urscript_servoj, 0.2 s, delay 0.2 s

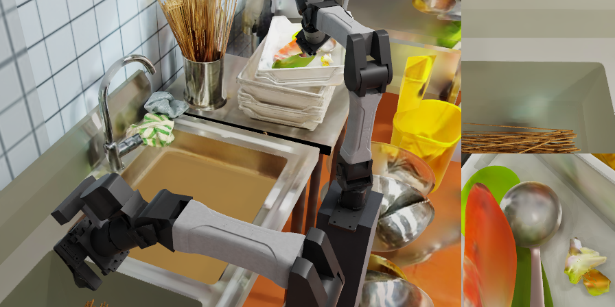R joints -48 92 87 -44 25 62, 258 -644 485, 9 -74 -67, -85 29 -44, 12. L joints 1 71 73 -41 0 0, 338 311 497, 76 1 -65, 2 -100 0, 72. Camera -166 816 1287, 33 -71 -62, -91 -42 0
servoj([-0.8293, 1.5990, 1.5262, -0.7622, 0.4417, 1.0770]) # right
rq_move(212) # right
servoj([0.0187, 1.2466, 1.2657, -0.7206, 0.0035, -0.0017]) # left
rq_move(5) # left

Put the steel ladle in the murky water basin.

servoj([-0.8396, 1.5721, 1.5066, -0.6987, 0.4236, 1.0772]) # right
rq_move(255) # right
rq_move(3) # left
